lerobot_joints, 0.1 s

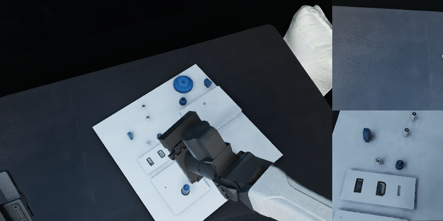R joints 22 83 49 -17 -1 0, 319 -117 67, 58 25 -77, 38 -92 -1, 9. L joints 0 71 69 -41 0 -1, 330 251 208, 73 0 -69, 1 -100 2, 74. Camera 148 7 755, 42 -18 -89, -37 -93 1
{"right_j1.pos": 22.4, "right_j2.pos": 82.9, "right_j3.pos": 49.3, "right_j4.pos": -16.9, "right_j5.pos": -0.6, "right_j6.pos": 0.3, "right_grip.pos": 13, "left_j1.pos": 0.3, "left_j2.pos": 71.4, "left_j3.pos": 69.3, "left_j4.pos": -41.3, "left_j5.pos": 0.1, "left_j6.pos": -0.9, "left_grip.pos": 100}

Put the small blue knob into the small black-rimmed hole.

{"right_j1.pos": 22.7, "right_j2.pos": 83.2, "right_j3.pos": 48.8, "right_j4.pos": -18.3, "right_j5.pos": 0.2, "right_j6.pos": 0.6, "right_grip.pos": 0, "left_j1.pos": 0.3, "left_j2.pos": 71.4, "left_j3.pos": 69.3, "left_j4.pos": -41.3, "left_j5.pos": 0.1, "left_j6.pos": -0.9, "left_grip.pos": 100}
